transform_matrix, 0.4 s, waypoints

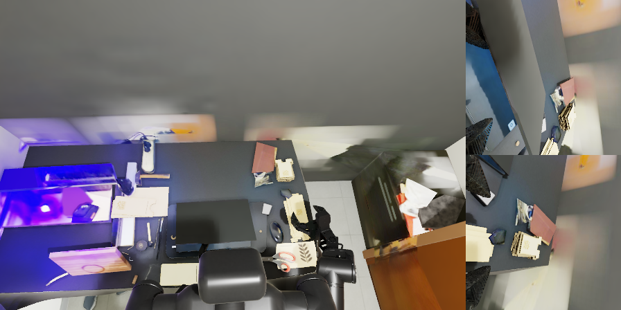R 383 -329 219, 79 23 -56, 28 -96 0, 95. L 261 39 94, 84 -33 -43, -37 -93 0, 95. Camera 57 -10 1467, 43 -1 -90, -3 -100 0
right matrix: 0.542 0.280 0.793 0.383 0.158 -0.960 0.231 -0.329 0.826 0.000 -0.564 0.219; gripper: 0.095
left matrix: 0.400 -0.366 0.840 0.261 -0.161 -0.930 -0.329 0.039 0.902 -0.004 -0.432 0.094; gripper: 0.095

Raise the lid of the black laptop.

left matrix: 0.367 -0.360 0.858 0.315 -0.141 -0.933 -0.332 0.038 0.919 0.001 -0.393 0.185
